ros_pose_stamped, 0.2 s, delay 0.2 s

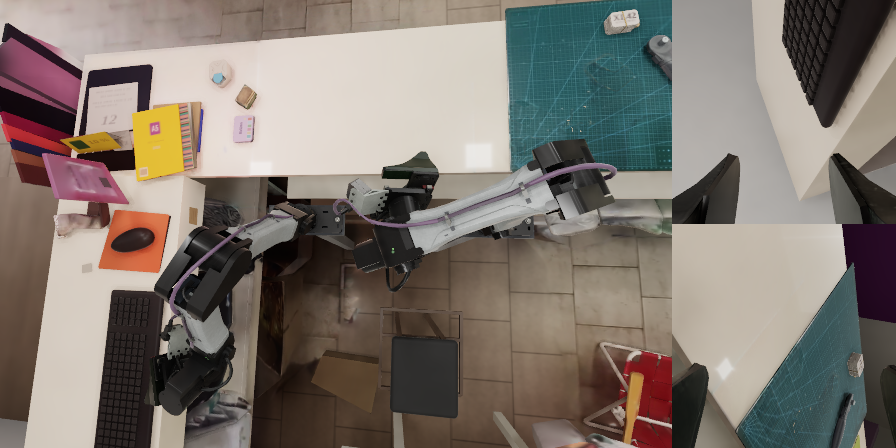R 75 -41 168, 87 13 -47, 48 -23 84, 87. L -429 537 108, -28 91 -31, 5 -31 -95, 45. Camera -123 5 856, 13 16 -98, 3 -99 -16
right_pose: {position: {x: 0.0752, y: -0.0413, z: 0.1683}, orientation: {x: 0.649, y: 0.558, z: 0.438, w: 0.274}}
right_gripper: {position: 0.0866}
left_pose: {position: {x: -0.4287, y: 0.5369, z: 0.1079}, orientation: {x: -0.804, y: -0.103, z: 0.097, w: 0.578}}
left_gripper: {position: 0.0451}

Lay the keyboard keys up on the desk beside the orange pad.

right_pose: {position: {x: 0.0752, y: -0.0415, z: 0.1682}, orientation: {x: 0.649, y: 0.558, z: 0.437, w: 0.275}}
right_gripper: {position: 0.0870}
left_pose: {position: {x: -0.4202, y: 0.5388, z: 0.1007}, orientation: {x: -0.809, y: -0.113, z: 0.076, w: 0.572}}
